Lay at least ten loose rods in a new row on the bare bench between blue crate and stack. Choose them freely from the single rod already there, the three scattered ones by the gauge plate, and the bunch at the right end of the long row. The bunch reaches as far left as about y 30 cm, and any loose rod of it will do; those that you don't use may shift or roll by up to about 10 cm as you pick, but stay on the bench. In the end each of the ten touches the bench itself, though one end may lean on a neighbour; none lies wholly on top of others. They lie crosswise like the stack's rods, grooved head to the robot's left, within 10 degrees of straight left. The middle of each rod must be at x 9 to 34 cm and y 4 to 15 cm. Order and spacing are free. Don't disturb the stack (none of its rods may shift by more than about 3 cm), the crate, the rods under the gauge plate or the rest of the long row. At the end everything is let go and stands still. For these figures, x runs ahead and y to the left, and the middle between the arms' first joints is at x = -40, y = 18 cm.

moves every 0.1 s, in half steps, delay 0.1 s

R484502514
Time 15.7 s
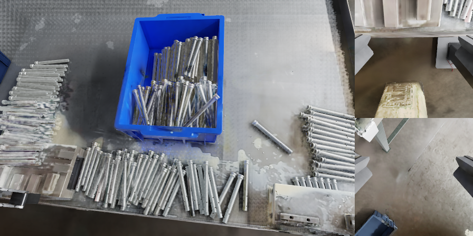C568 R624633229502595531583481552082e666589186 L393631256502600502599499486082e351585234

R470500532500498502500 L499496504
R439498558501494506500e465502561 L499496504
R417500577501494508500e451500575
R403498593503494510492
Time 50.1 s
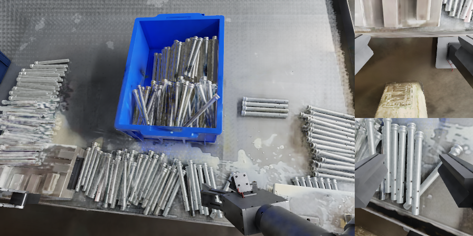C568 R505649263469589533595527516055e571605198 L393631256502600502599499486082e351585234

hold
hold
R496508500492500499492
R494518503484498498492
R491526505473496495479
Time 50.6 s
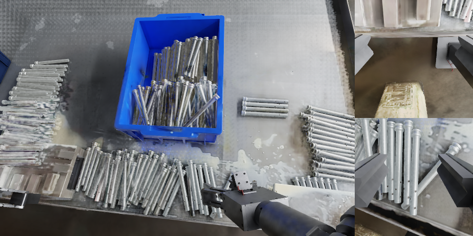C568 R506651263470591529595527515051e571603201 L393631256502600502599499486082e351585234

R487534508467496494484
R485530508482498498489
R487526506494500501500
R492528499
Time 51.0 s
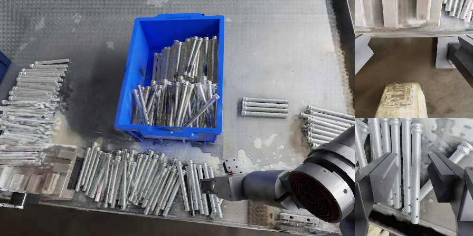C568 R503658265472595513596526512032e568593208 L393631256502600502599499486082e351585234

R494520499
R496510499500500500468
R500502500500500500468
R500500500500500500480
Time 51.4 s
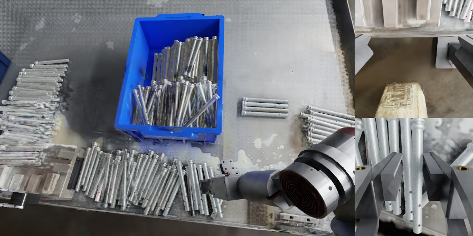C568 R502661265472595512596527512021e568593208 L393631256502600502599499486082e351585234

R500500500500500500480
R500500500500500500480
R506482501
R512462503
R519454506
R523452509
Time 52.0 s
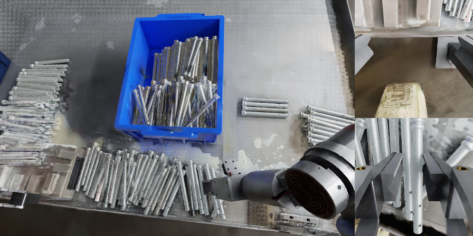C568 R504657264472595511596526512021e568592208 L393631256502600502599499486082e351585234

R515472506e514492516
R504492503e511496511
R502500504
hold
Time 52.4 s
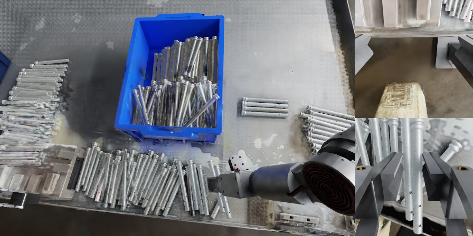C568 R506652265472595511596527512021e570591211 L393631256502600502599499486082e351585234

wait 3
R513498506501490496490
R528496513503478492490
R550492526508464487490
R567490536512450482490
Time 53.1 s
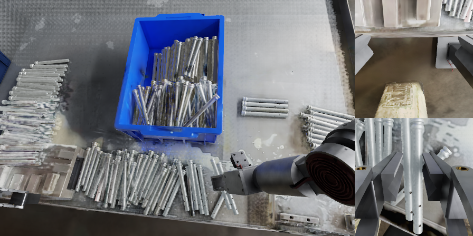C568 R510652267475596510594522526021e571589212 L393631256502600502599499486082e351585234

R568494542514446480490
R558496545516446480490
R553496556520446479490
R550500562522446481490
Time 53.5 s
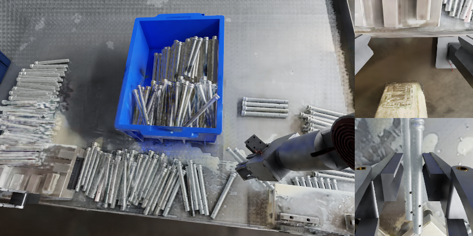C568 R525651277485598514576503565021e567585212 L393631256502600502599499486082e351585234

R543502567522444483490
R541502574525444487490
R542502577527446491490
R541506576528448495490
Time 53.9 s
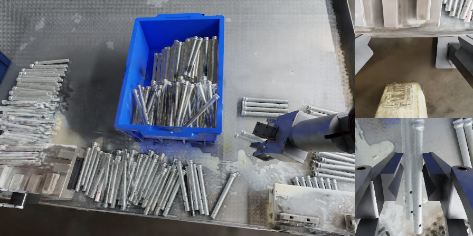C568 R533650292487595527540480590021e570585213 L393631256502600502599499486082e351585234

R534516564522458497490e552530512
R529524553516472500490e550520514
R521534536508486501490
R511544521
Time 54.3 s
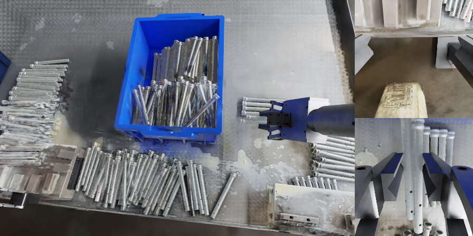C568 R539653305479591537513465593021e578590215 L393631256502600502599499486082e351585234

R505532511
R503518506
R500508504500500500514
R500502500500498500508
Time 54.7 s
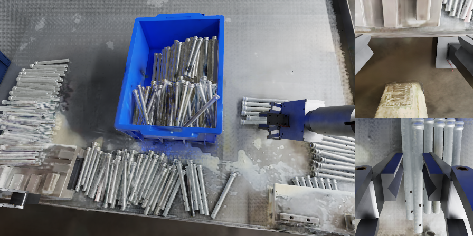C568 R540660307479591536512466593021e580590216 L393631256502600502599499486082e351585234

R500500500500500500506
hold
hold
hold
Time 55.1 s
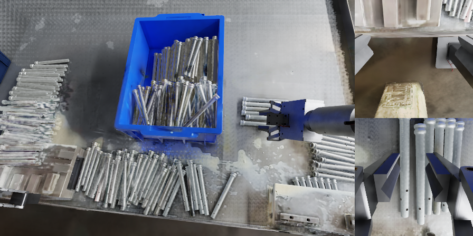C568 R540660307479591536512466593028e581590216 L393631256502600502599499486082e351585234

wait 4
R503486496
R505472491
R508454481499516506500
R511440472497530510500
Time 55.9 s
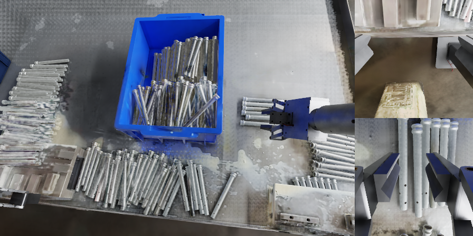C568 R541655306479591537516466593028e580591215 L393631256502600502599499486082e351585234

R492460455496544515500
R477476440496558519500
R465494430494560519507
R459504428494558521507e474540449
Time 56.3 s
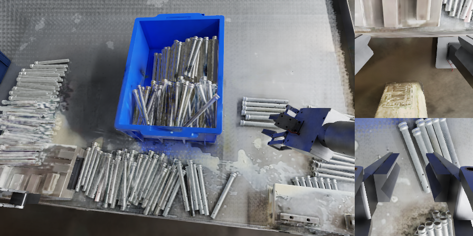C568 R540646297482589542553473580029e574597207 L393631256502600502599499486082e351585234

R457504431494558521509e484536456
R463504432496558517506
R462500434496558519508
R458498435494558521505e471508463
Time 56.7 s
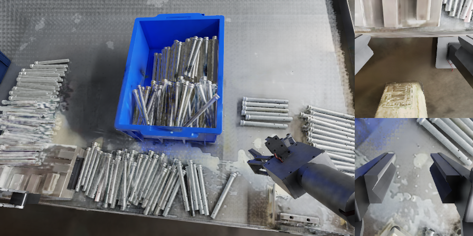C568 R532646283489588546588487547039e568603197 L393631256502600502599499486082e351585234

R458494437494558521507e491504489
R463490444496556519505
R461486448496558519507
R459482449496558519505e496476533
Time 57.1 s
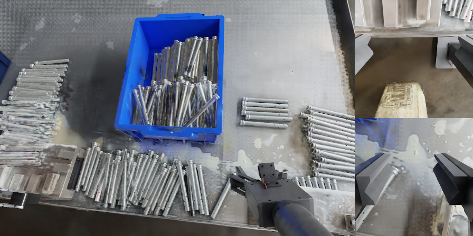C568 R524645270496589545600504501046e564603193 L393631256502600502599499486082e351585234

R462480454496556517507
R463478458496554517505
R468498470497540512505
R474518483499526508500
